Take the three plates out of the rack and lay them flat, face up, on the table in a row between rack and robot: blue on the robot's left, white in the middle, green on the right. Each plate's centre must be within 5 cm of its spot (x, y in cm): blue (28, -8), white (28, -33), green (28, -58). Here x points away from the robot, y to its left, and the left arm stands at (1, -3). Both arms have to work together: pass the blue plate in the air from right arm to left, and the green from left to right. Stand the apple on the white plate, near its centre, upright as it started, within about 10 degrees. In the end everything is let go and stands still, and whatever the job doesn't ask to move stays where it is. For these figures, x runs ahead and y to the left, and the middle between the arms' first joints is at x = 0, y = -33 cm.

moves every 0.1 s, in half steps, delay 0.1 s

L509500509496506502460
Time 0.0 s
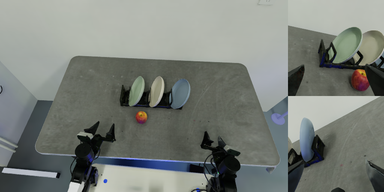C557 R591705329498519598587549492088 L457699339529512595592470476082

L516500521494510506460
L535492542489524513466
L550484559487534519484
L561482568485540521494
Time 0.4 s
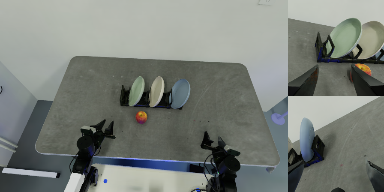C557 R591705329498519598587549492088 L462700346539524589591473468042

L563484570486542523500
L563488570482544523500
L563496568480544523500
L563502566478544526500
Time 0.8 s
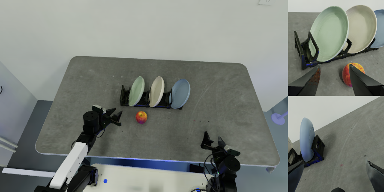C557 R591705329498519598587549492088 L474697361555542572583479448042

L563504564476544526500
L558504560476544524500
L556508556475542522500
L541510537481534517500
